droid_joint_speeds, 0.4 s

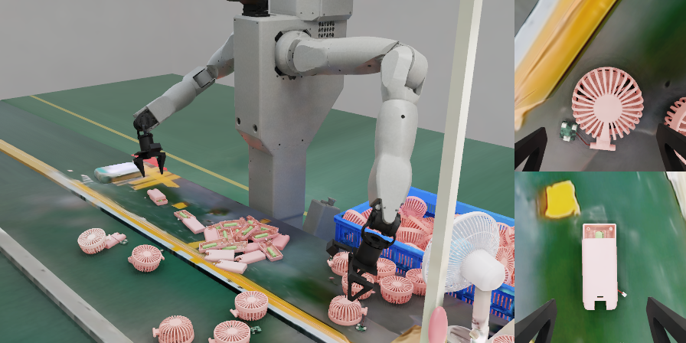R joints 5 -64 21 110 0 -19 62, 401 -295 106, 3 45 -89, 100 -4 1, 73. L joints 2 99 -61 -73 56 -10 39, 284 773 93, 26 -22 -94, -67 -74 -1, 89. Torso joints -275. Base. Head 21 62. Camera 1189 1745 895, -50 -80 -34, -85 53 0

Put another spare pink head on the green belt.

[0.00, 0.00, 0.00, 0.00, 0.00, 0.00, 0.00, 0.19, 0.00, -0.24, 0.02, 0.14, 0.01, 0.11, -0.04, 0.00, 0.000, 0.000, 0.000, 0.000, 0.00, 0.00]
